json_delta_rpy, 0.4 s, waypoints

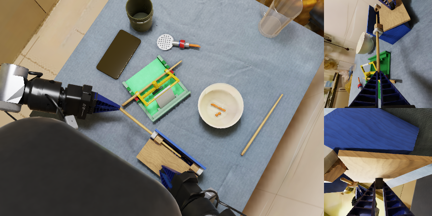R 137 -80 60, 29 65 -70, -89 -9 -45, 16. L 218 129 84, 35 -88 -32, -56 7 -82, 6. Camera 167 -56 904, 14 9 -99, 52 -85 0

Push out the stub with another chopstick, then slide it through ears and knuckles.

{"right": {"position": {"x": 0.1, "y": 0.2, "z": 0.2}, "grip": 0.00}, "left": {"position": {"x": -2.3, "y": -16.1, "z": 0.2}, "rotation": {"roll": 0.1, "pitch": 0.1, "yaw": 0.0}, "grip": 0.00}}
